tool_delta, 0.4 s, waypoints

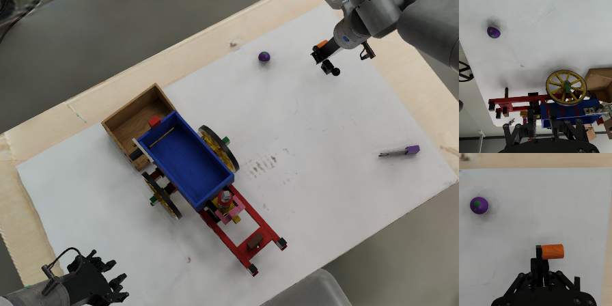R 197 978 537, -17 97 20, 84 4 55, 7. L -188 845 74, 38 86 33, -65 0 76, 21. Camera 1038, 0 95 31, 100 0 0

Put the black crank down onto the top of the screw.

R456391388526538471493 L500500500500500500499
